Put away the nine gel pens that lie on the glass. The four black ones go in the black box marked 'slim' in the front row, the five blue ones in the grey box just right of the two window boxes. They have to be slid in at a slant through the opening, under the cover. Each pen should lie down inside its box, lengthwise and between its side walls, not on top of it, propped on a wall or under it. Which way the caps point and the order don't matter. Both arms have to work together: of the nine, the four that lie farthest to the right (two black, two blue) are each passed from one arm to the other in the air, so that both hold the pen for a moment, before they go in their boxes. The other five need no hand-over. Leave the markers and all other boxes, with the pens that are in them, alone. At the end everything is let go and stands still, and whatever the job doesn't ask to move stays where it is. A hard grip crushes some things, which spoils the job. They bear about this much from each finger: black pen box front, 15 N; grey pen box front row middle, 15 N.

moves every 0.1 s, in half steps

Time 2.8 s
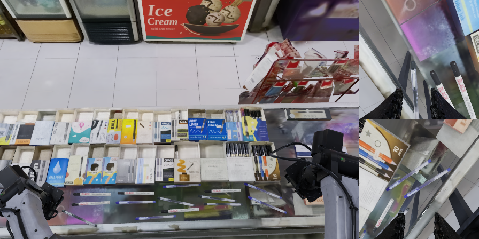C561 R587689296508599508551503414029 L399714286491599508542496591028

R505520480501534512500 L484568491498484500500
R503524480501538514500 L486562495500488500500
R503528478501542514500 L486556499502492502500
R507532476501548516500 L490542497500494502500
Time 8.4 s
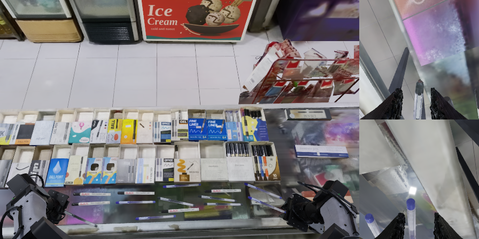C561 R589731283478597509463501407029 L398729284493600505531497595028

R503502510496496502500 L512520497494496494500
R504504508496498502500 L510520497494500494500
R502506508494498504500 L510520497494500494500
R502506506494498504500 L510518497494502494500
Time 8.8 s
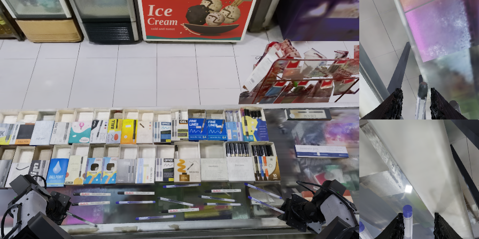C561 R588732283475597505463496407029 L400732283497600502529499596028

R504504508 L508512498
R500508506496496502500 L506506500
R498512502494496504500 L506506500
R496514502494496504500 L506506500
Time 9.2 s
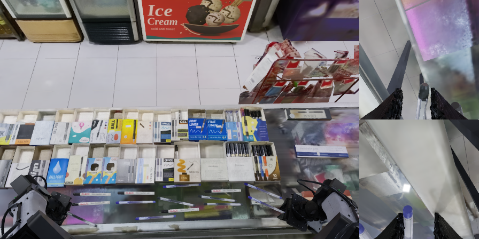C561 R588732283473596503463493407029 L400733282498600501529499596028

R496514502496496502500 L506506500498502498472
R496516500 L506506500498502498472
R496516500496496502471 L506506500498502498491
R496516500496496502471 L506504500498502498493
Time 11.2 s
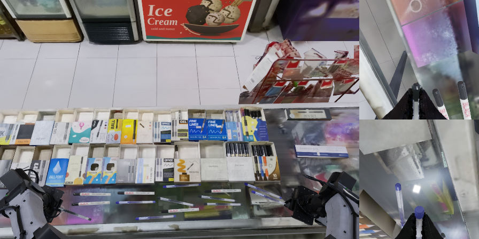C561 R588719289480597514466507406008 L396719287489599508531496595008

R430444530498488498493 L492422542503526510493
R453460519496496498493 L499446526500522506493
R460466532502498496493 L492456530502524508493
R453474543504496494493 L488468535501528510493
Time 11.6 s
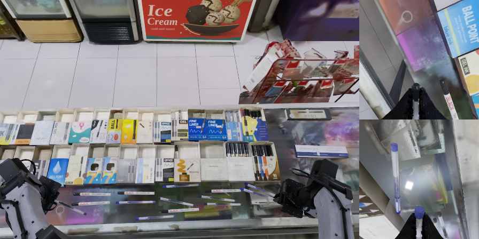C561 R578716292477597510472503404008 L395713292486598511539495592008

R439476555508492492493 L483468547503532514493
R457478550508496492493 L484474543503528512493
R461478560512498493493 L479474547505528514493
R458478570515498491493 L475472553507530514493
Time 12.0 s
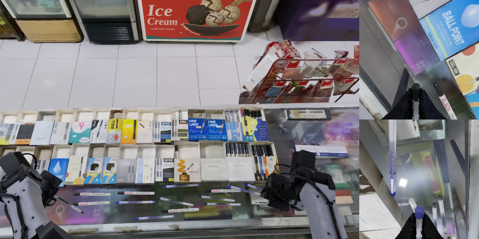C561 R568715296476597507478502402008 L394712296485598512549497587008

R443480579517494491493 L468468564511532519493
R458482570515496491493 L469468560513528517493
R460482572515498491493 L466468564515528519493
R456482576517498491493 L466466568515530519493
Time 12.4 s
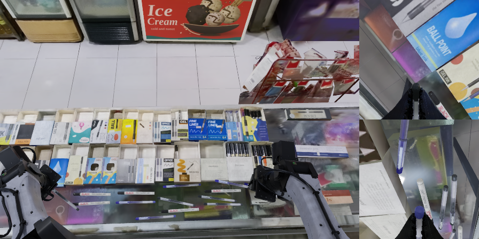C561 R558714302476597507483502401008 L391711302482597515558498581008

R441482583517492491493 L464464578517534521493
R456482572516496493493 L468466570517530517493
R456482574518496493493 L470464572519530517493
R450482575518496493493 L470464574521532517493
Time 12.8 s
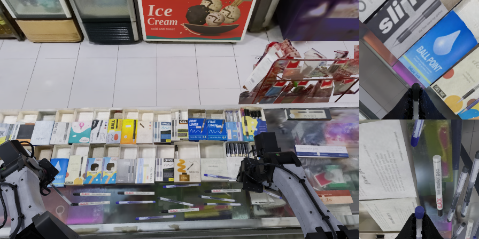C561 R549714308476597506488504401008 L387709308479596520566499575008

R433482582518492493493 L467462582521536517493
R446482575518494495493 L474462577521532515493
R448480575520496495493 L475462581523532515493
R444480575518494495493 L477460583525534513493
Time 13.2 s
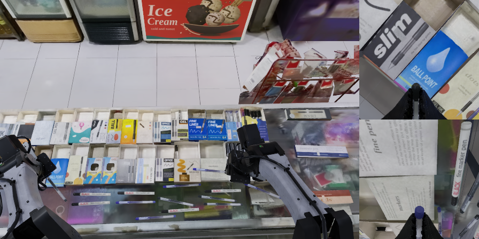C561 R540714314476597507493505400008 L384708314477594525574500567008

R429480582518490495493 L473458591525538515493
R442482573518492497493 L477458581525532513493
R442484571518494497493 L477458583525534513493
R438484571518494497493 L477456585527536514493
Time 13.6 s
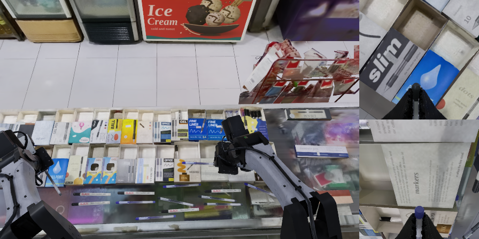C561 R530714322476597507499507400008 L381707321477592532581500558008

R423482578518490497493 L473454595529540514493
R442482563516492497493 L480456579525532511493
R451482559516494497493 L475454589529538514493
R455484556516496497493 L470450600533544514493
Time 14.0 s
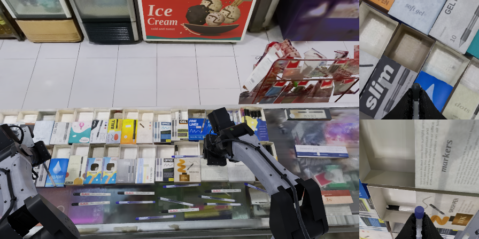C561 R521713328474596509503510401008 L378706329480589541588499547008

R463486548514496497493 L461446616537550516493
R476490535512498497493 L463442622539554516493
R489488525510500497493 L463440618541556514493
R493488526512500497493 L461438616541556512493
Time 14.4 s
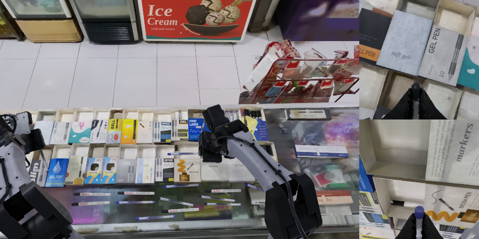C561 R519713330474596509505511401008 L373703344487583554596497528008

R493488526512500497493 L466446614539552510493
R493488526512500495493 L474454613536548508493
R493488526512500497493 L491466588530540506493
R493488526510500497493 L503492562516530501493
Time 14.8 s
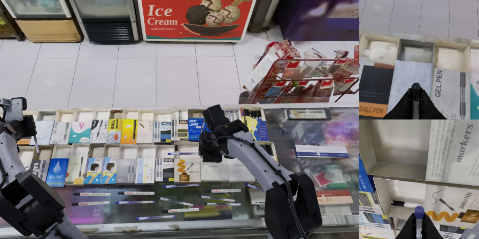C561 R519713330474596510504511401008 L366701358493575566599499511008

R491488526510500497493 L510512543506522498493
R491488526510500497493 L510508535504518498493
R493488524510500497493 L509514519500516498493
R493490524510500497493 L511512511498516498493
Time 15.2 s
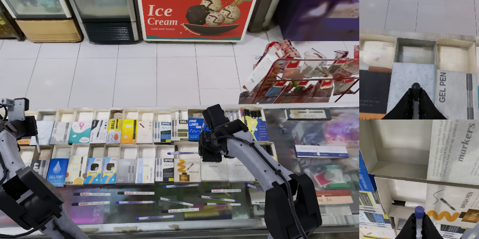C561 R518713331474596510504511401008 L365706360497577564600497509008

R493490522510500497493 L509508511498514498493
R493490522510500497493 L509504511500514500493
R493490524510500497493 L508504508500512500493
R493490522510498497493 L508502508500512500493
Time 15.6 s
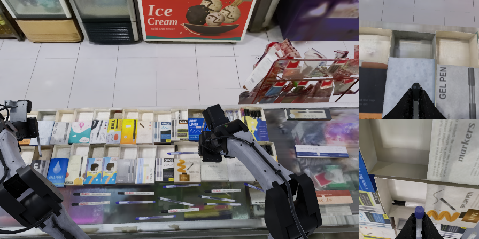C561 R518713331474596510504511401008 L365710360499579561600496507008

R493490522510498497493 L504502508502510500493
R493490524510498497493 L502504508502510500493
R493490524510498497493 L502504508500510500493
R493490522510498497493 L504504508500510500493
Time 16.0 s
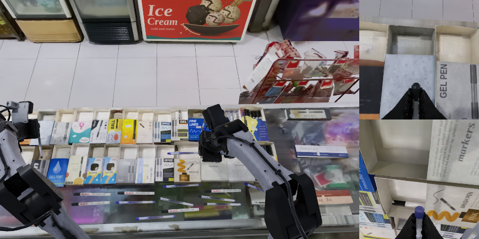C561 R518713331474596510504511401008 L365713360501581559600495505008

R493490522510498497493 L503498510502508502493
R493490524510498497493 L504492508504508502493
R493490522510498497493 L501488510504508502493
R493490524510498497493 L501488510504508502493
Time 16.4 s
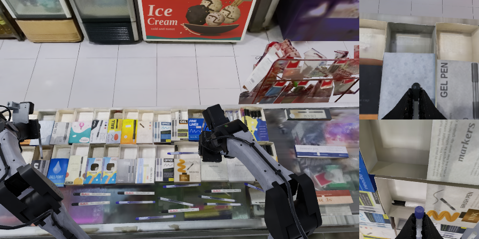C561 R518713331474596510504511401008 L365713359501581558600495505008

R493490524510498497493 L503488510504508502493
R493490522510498497493 L501488510506508504493
R493490522510498497493 L501488510506508504493
R493490524510498497493 L501488510506508502493
R493490524510498497493 L501488510506508502493
R493488524510498497493 L503488512506508502493
R493490522510498497493 L503488512506508502493
R493490522510498497493 L503488512506508502493
R493490522510498497493 L503488512506508502493
R493490522510498497493 L503488512506508502493
R493490522510498497493 L503488512506508502493
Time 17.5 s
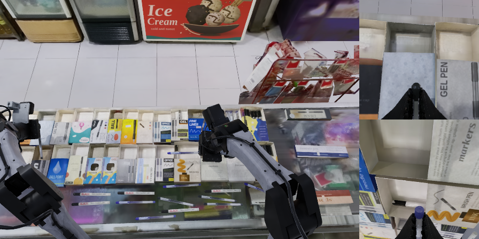C561 R518713331475596510504512401008 L365713359501581558600495504008

R493490522510498497493 L501488510506506502493
R493492516508498496493 L502490508504506502493
R495496512506500498493 L504492508
R497498510 L504492506
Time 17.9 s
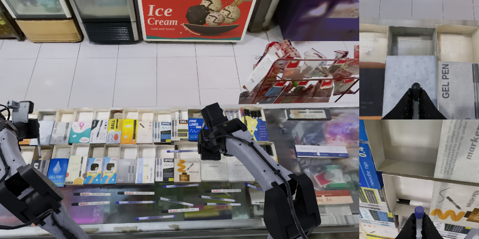C561 R518712332476596512505514401008 L365712360501581559600497503008

R498498508 L504496504
R498498508 L504498502
R498498506 L504498502
R498498506 L504498502
R498498506 L506498502
R498498506 L506498504
R498500506 L500508500498500500493
R498500506 L494516494496500504493
R498498506 L500534470480500501493
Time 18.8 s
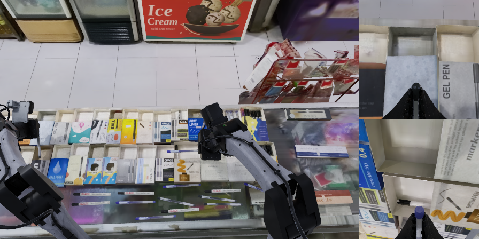C561 R518712332476596513505514401008 L365713360500581558600498502008

R498498506 L505552446466498500493
R498498506 L507548450468498498493
R498498506 L507548448468498500493
R498498506 L503546448468500502493
